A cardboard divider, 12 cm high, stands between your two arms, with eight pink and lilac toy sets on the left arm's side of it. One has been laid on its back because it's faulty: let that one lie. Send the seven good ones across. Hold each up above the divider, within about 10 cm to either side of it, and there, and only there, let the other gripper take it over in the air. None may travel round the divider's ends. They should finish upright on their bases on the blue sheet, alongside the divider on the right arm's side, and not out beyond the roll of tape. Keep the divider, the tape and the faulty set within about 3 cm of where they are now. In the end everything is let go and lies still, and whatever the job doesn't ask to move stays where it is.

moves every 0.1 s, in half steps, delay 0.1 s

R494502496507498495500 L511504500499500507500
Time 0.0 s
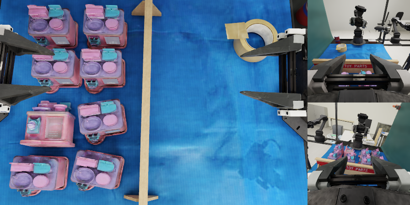C578 R542615286400500499499479598057 L457619288600503499499498400056

R489504494512498488500 L522508499498500516500
R477508486527494477500 L547518497495500537500
R465504476538488468500 L567524494493500553500
R461506467551480458479 L578540490489500570474
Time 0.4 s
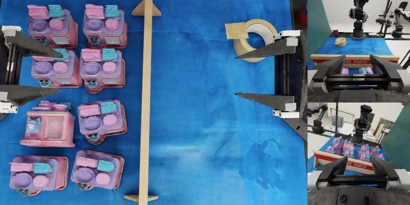C578 R539619284401515498492465593057 L464623287597524499499497400056

R461508465562476451479 L582548488490498581474
R468508468564470448488 L573554483489498585485
R474508470564468448500 L562556482490498587500
R484506474560466447500 L547556477492498586500
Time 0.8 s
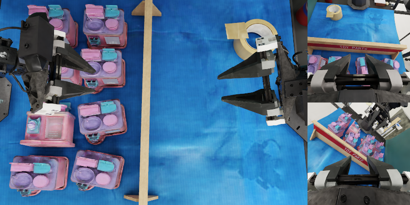C578 R533625279415553495457437564036 L478636286566575497506491401031

R491502475559464450500 L535552476491498585500
R501494482556462449500 L523546477494498586500
R506490484556460449500 L514542477496496585500
R514484487554458448500 L505532476497496582500
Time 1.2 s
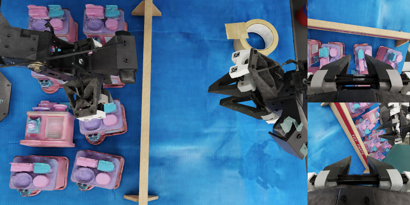C578 R533627276439580502423441525036 L482648284516599495514493401031

R519480489551458447500 L498524477498498580500
R526472491548458446500 L494512481500498565500
R529466492546456445500 L495502483501498552500
R532462493539458446500 L496488486500500530500
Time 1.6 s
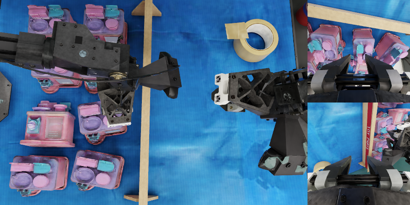C578 R537626276465593515406466491036 L482654282477597494517498402031

R534458492534462448500 L499482487500500515500
R530462493525470458500 L500480489
R525464493518476470500 L502478490
R515472495509486485500 L502478490
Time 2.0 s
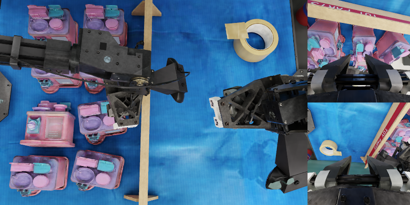C578 R542622275490596527405499468036 L482654282469595494518500402031

R509480496504494494500 L502478490
R507482495 L500478491
R505484496 L500480491
R504484494 L500482496
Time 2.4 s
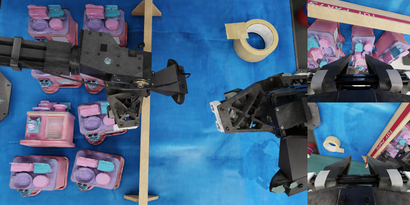C578 R543622275493595529405502467036 L482654281469595494517500402031

R503486497 L499484498
R503486497 L501488502
R504490498 L501496502
R504492498
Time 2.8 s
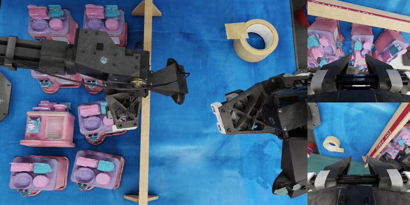C578 R543621274492595529406502466036 L482652280470595494517499402031

R502494499
R501496502
hold
hold
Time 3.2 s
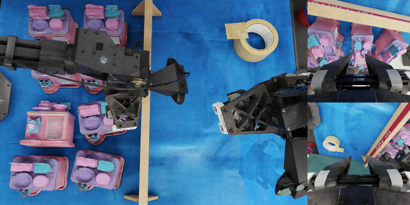C578 R543620274491596528406501466036 L482652281471595494517499401031

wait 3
R500498500 L497502508
R500496500 L496506515
R500496500 L489528514
L480550513
L477560508
L477560503
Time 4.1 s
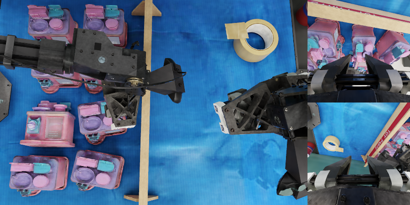C578 R543619274491596528406501466036 L480659282472596494518499402031

R501498502 L482544504
L486532502
R502500504 L490520502
R500502504 L490514502
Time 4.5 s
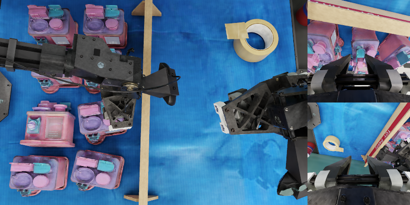C578 R543619274491596528406501466036 L479663282472596494518499402031

R501502508 L491510504
R500502509 L491508504
R500500511 L493508503500500504469
R500502511 L493508503500500504469
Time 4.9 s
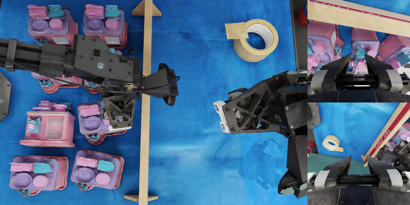C578 R543619275491596528406501466036 L479663282472596494518499402010

R501502513 L493508503501500502483
R500502511 L495506502
R503504512 L496498502
R502504510 L496490502
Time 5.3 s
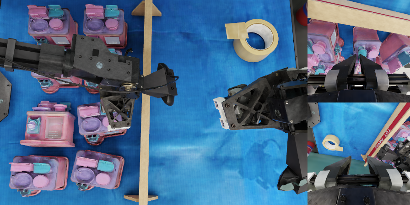C578 R543618276490596528406500466036 L478663282471596494518499402002

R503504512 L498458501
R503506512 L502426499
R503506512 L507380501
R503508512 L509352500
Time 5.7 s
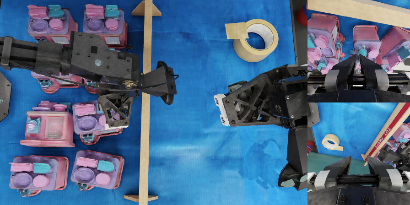C578 R543618277490596528406500466036 L477651282469595495517500401002

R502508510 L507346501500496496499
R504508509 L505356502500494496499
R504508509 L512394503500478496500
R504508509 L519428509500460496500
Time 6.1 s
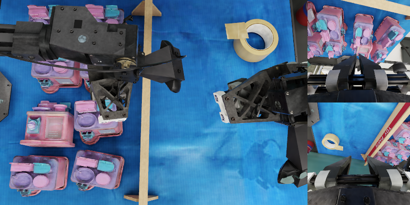C578 R542618278490596528406500466036 L478631282469595493521500402000

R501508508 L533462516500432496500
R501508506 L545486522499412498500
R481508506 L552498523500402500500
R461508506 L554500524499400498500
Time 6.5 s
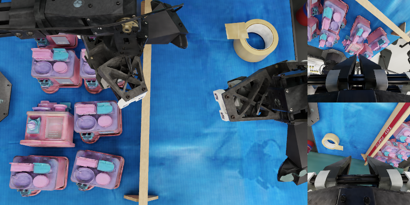C578 R541618279490596528406500465036 L484626286478595479572501431000

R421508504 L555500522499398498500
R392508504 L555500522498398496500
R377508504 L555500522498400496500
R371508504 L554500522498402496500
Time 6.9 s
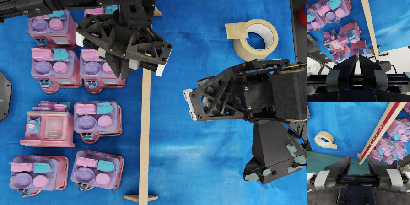C578 R523618279490596528406500465036 L492626290496596471599501489000

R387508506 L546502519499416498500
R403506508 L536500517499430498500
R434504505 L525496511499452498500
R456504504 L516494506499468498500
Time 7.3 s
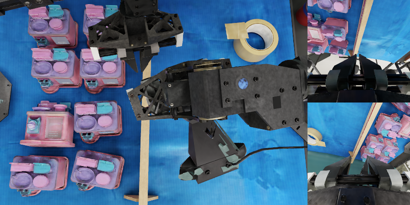C578 R508619279491596528406501466036 L498627293507595471596501526000

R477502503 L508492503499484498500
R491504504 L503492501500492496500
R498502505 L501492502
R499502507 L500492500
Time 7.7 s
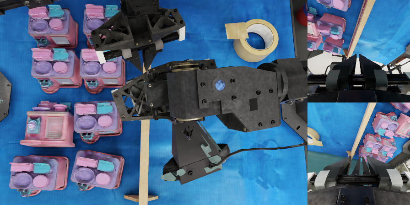C578 R506619279491596528406501466036 L499627293509595471595500533000

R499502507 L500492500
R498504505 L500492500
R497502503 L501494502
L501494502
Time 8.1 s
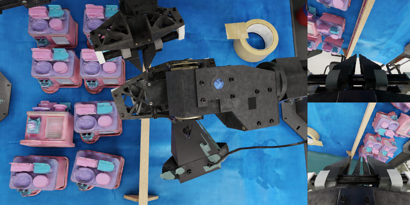C578 R505619280491596528406501466036 L499626293510595472594500533000

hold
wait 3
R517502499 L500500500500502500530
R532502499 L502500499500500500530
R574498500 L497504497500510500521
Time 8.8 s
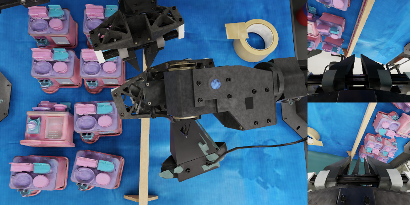C578 R508621280493596529406503466036 L499626293510595472594500533027

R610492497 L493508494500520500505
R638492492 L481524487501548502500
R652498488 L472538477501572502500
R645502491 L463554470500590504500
